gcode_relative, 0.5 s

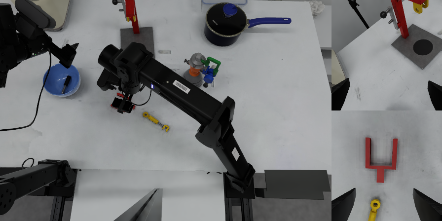R 263 80 93, 3 17 -98, 94 -34 -3, 74. L 367 246 271, 72 -29 -63, -56 -78 -29, 87. Camera -10 -33 769, 31 -1 -95, 1 -100 1

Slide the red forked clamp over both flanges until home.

T1 G91 G1 X-3.5 Y15.8 Z-34.1 A-0.7 B-0.1 C-0.1 S74.0
T2 G91 G1 X0.0 Y0.2 Z0.4 A0.0 B0.0 C0.0 S87.6
